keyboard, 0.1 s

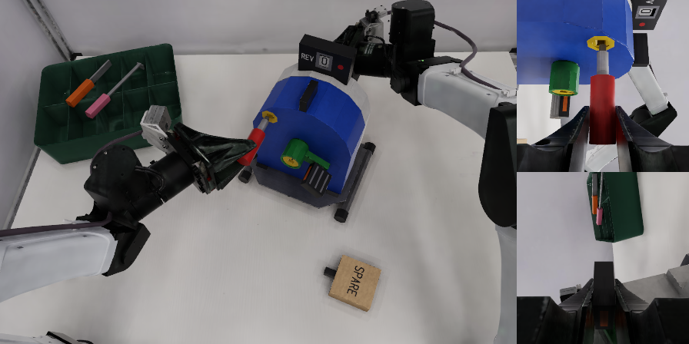R 60 531 530, -87 26 43, 23 97 -11, 16. L -48 494 328, 77 1 64, 1 -100 1, 22. Camera 703, -5 86 50, 100 5 0

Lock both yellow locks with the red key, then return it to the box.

R> x13 L> x22
